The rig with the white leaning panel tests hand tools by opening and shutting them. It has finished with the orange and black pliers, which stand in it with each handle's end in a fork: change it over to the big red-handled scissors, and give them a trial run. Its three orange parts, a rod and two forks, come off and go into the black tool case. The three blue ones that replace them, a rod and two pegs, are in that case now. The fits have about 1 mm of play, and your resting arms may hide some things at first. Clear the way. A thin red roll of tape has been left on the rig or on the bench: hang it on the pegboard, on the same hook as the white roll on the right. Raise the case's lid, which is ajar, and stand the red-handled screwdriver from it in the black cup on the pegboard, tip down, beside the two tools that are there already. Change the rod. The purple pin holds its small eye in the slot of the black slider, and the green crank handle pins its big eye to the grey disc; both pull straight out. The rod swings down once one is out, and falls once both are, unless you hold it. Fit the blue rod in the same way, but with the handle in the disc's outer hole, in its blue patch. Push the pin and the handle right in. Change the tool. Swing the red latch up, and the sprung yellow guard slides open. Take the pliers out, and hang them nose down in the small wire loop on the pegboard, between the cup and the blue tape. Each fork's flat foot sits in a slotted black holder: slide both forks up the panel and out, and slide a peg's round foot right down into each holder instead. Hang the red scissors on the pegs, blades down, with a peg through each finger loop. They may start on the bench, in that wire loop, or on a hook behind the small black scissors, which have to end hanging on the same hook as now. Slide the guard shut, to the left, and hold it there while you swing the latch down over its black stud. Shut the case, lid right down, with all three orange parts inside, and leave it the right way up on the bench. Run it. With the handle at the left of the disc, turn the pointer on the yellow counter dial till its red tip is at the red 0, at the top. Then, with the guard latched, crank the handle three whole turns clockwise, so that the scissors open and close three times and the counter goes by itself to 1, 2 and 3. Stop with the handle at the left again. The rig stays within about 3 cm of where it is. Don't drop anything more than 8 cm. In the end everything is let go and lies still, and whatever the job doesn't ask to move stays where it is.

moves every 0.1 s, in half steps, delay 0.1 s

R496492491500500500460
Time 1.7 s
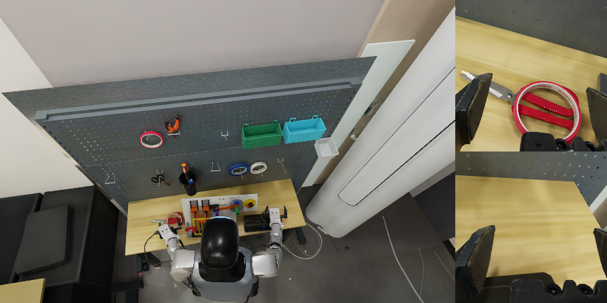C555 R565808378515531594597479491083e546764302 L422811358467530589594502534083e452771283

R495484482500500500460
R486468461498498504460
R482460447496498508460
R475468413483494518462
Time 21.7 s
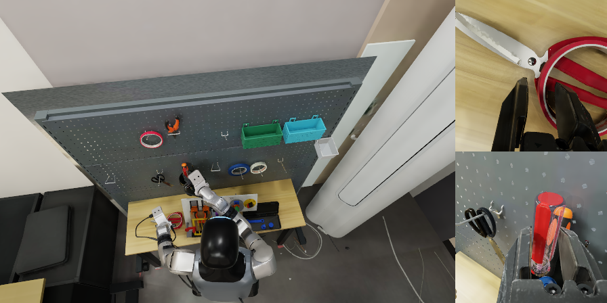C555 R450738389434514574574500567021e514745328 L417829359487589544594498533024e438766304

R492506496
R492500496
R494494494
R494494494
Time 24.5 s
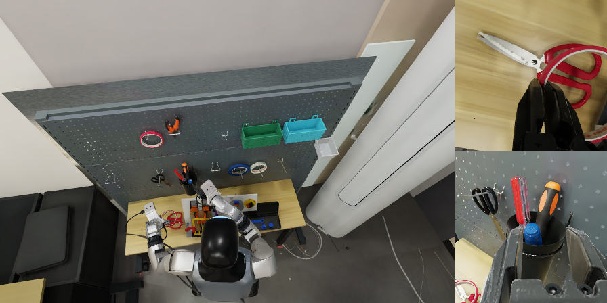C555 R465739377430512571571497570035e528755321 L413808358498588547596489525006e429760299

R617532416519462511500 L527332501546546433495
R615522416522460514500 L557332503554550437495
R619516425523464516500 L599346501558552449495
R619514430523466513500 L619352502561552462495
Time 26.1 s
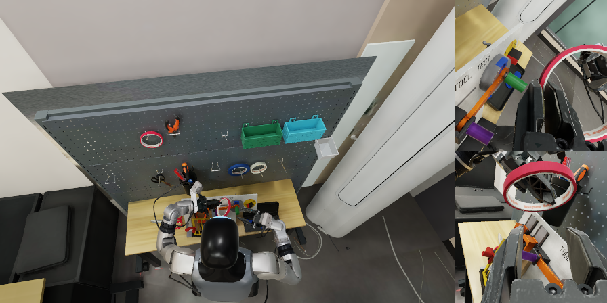C555 R510753347405488530532482593035e562757288 L495755360593529524536449422006e435757316

R513506501 L541518540484510494495
R513506501 L528512532488508493495
R511506502 L512504518495504496495
R511504502 L507496510
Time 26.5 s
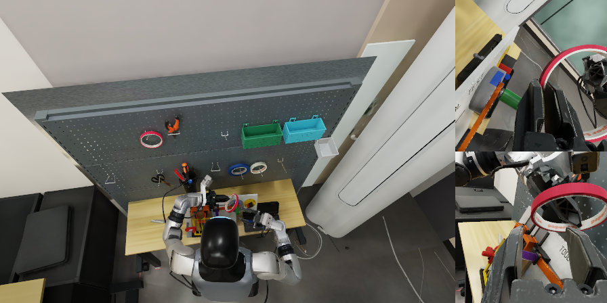C555 R510753347405488530532482593035e562757288 L503759366595529514529441425006e440755324

R511504502 L502490503
R511506502 L502486503
R511504502 L502486503
R511504502 L502486503
R511504502 L502488503
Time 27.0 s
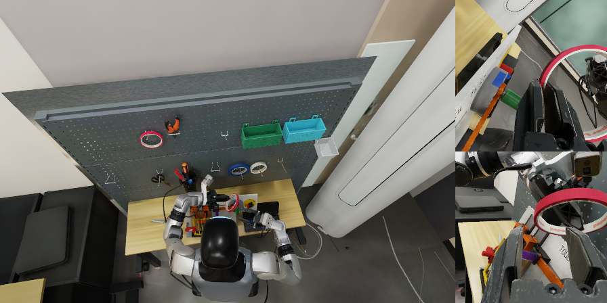C555 R510753347405488530532482593035e562757288 L503759366595529513529440425006e441754325

R511504502 L501490502
R511504502 L501492502
R508504502 L500494500
R506504501 L500494500
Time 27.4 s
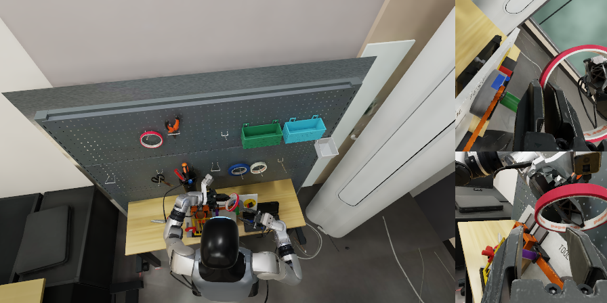C555 R511753347406488531533483593035e563757288 L503758367595528514528440425006e441754325

R504504502 L500494500
R504504502 L500496500
R503502501 L500496500
L500496500
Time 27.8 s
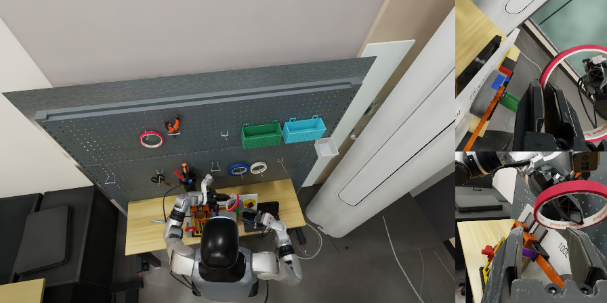C555 R512753347406489532533483593035e563757288 L503758367595528514528440425006e441754325

L500496500
L500496500
L500496500
L500496500
L500496500
R492502503500498500492 L500496500
R485502503501498502492 L500496500
R472504505501498502495
R462508504
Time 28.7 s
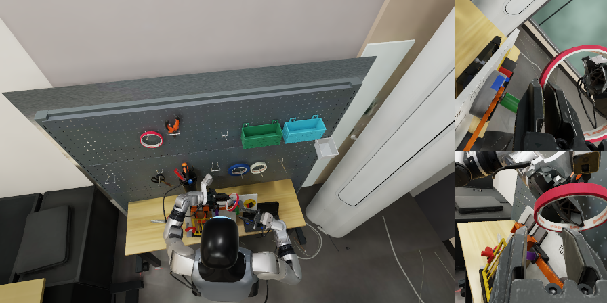C555 R511753348406488531533483593028e562757289 L503758367595528514528440425006e441754325

R456506506
R453504505501498502500
R453502510
R455500511
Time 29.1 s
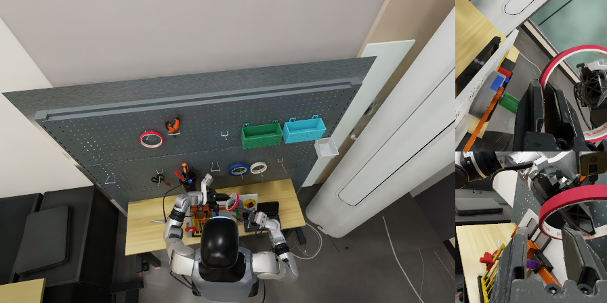C555 R504753349406487531533483593027e560759290 L503758367595527514528440425006e441754325

R465502509
R472502505
R483502499
R487500499
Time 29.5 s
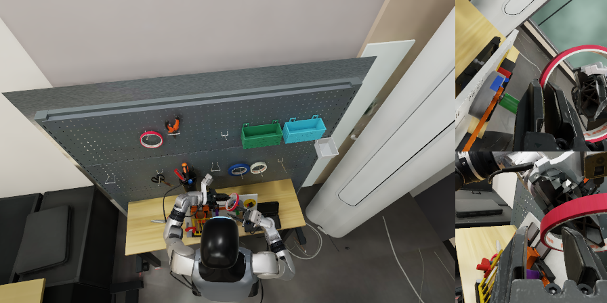C555 R499753351406487531533483593027e557761293 L503758367595527514528440425006e441754325

R492500498
R493500500
R494498499
R494498499
R494500499
R494500499
R494500499
R494500499
R494500499
R494500499
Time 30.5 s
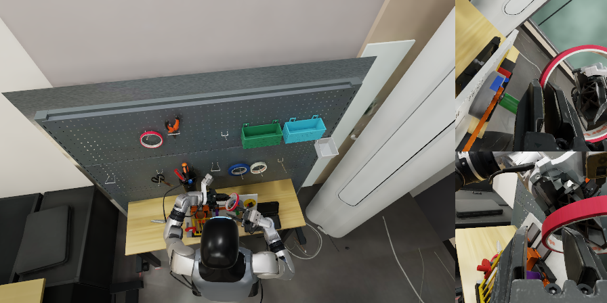C555 R498753350406487531532483593027e557761293 L503758367595527514528440425006e441754325

hold
hold
hold
hold
R500496500500498500472
